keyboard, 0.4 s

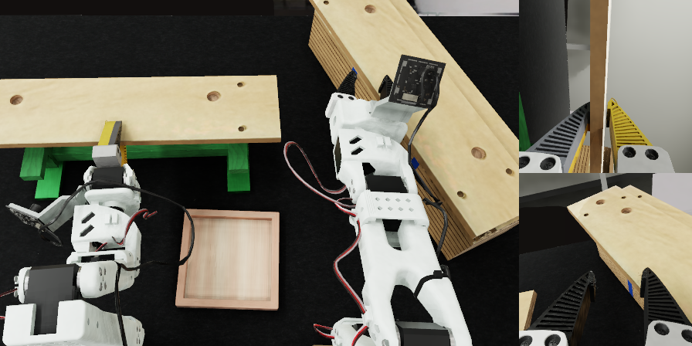R 131 411 303, 3 30 95, 99 15 -7, 27. L -145 447 263, -9 6 99, 0 -100 6, 8. Camera 573, 3 90 43, 100 -3 0

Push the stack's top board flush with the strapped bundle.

R> r5 w1 k2 x2 L> x8
